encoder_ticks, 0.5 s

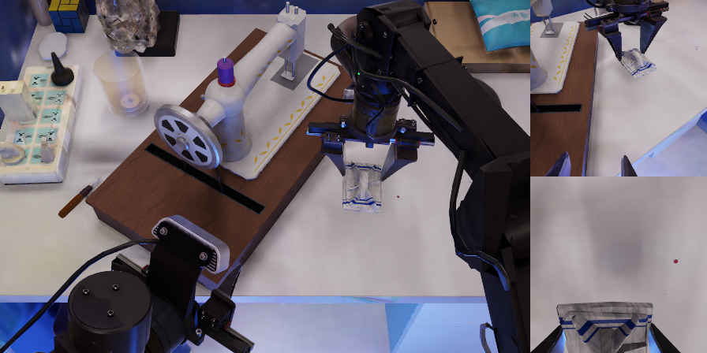R joints 8 137 133 -89 -2 28, 439 -220 74, -10 3 -99, -31 -95 1, 54. L joints -48 74 41 13 -8 2, 281 0 178, 67 -65 -37, -70 -71 -1, 32. Camera 0 0 745, 56 -10 -82, -18 -98 -1
2143,3610,3565,1033,2029,2364,54,1499,2892,2515,2201,1955,2069,32

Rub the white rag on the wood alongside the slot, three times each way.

2352,3474,3501,1015,2089,2794,13,1499,2892,2517,2197,1952,2067,33
